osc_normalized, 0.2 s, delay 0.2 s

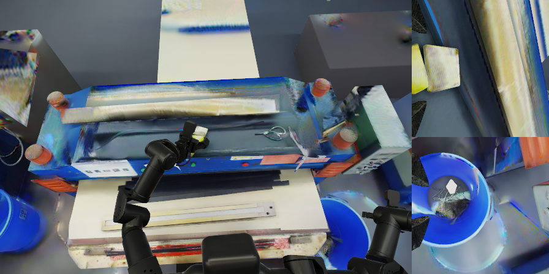R 241 -795 159, 20 -17 -96, -30 -95 10, 43. L 667 72 346, 67 -33 -67, -44 -90 0, 89. Camera 78 48 1450, 46 -1 -89, -5 -100 -1

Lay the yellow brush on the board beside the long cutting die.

[0.000, 0.000, 0.000, 0.000, 0.000, 0.000, 0.10, 0.001, -0.003, -0.019, 0.000, 0.000, 0.000, -0.87]
